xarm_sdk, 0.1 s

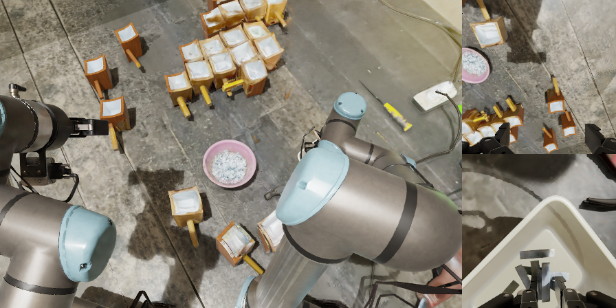R 509 -314 26, 0 0 -100, 13 99 0, 24. L 379 284 443, 50 0 -87, -1 100 0, 88. Camera 29 4 1024, 45 -3 -89, -2 -100 2
right.set_servo_cartesian([509.2, -314.0, 26.2, -180.0, 0.2, 172.7])
right.set_gripper_position(230)
left.set_servo_cartesian([378.9, 284.3, 443.1, 179.9, 30.0, -179.7])
left.set_gripper_position(850)

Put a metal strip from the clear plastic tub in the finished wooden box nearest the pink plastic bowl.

right.set_servo_cartesian([508.2, -313.5, 22.5, -180.0, 0.1, 172.7])
right.set_gripper_position(229)
